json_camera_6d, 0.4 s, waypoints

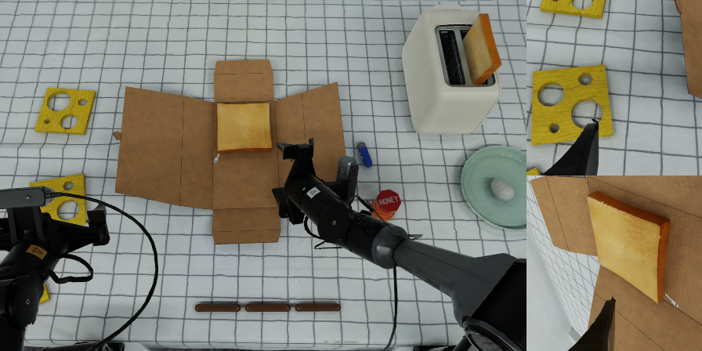R 36 -11 836, -38 -39 84, -5 91 41, 83. L -304 58 699, -5 -38 92, 100 -8 2, 100. Camera 857, 0 -39 -92
{"right": {"position": [0.036, -0.011, 0.836], "rotation": [0.922, -0.110, 0.371, -0.054, 0.912, 0.406], "gripper": 0.083}, "left": {"position": [-0.304, 0.058, 0.699], "rotation": [-0.064, -0.922, -0.382, 0.996, -0.080, 0.025], "gripper": 0.100}}

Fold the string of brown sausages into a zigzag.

{"right": {"position": [0.080, 0.124, 0.788], "rotation": [0.858, 0.122, 0.499, -0.068, 0.990, -0.125], "gripper": 0.084}, "left": {"position": [-0.304, 0.058, 0.699], "rotation": [-0.065, -0.922, -0.382, 0.996, -0.080, 0.025], "gripper": 0.100}}
